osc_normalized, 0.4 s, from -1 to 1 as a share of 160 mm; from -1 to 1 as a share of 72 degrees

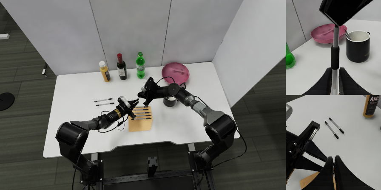R 329 8 243, 28 77 -57, 89 -43 -14, 1. L 324 36 168, 59 -75 -29, -80 -58 -15, 8. Camera -133 16 1063, 49 -2 -87, -8 -100 -2

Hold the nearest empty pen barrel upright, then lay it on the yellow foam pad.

[-0.009, -0.012, 0.009, 0.007, -0.004, 0.002, 0.66, 0.001, 0.000, 0.003, -0.003, 0.001, 0.001, 1.00]
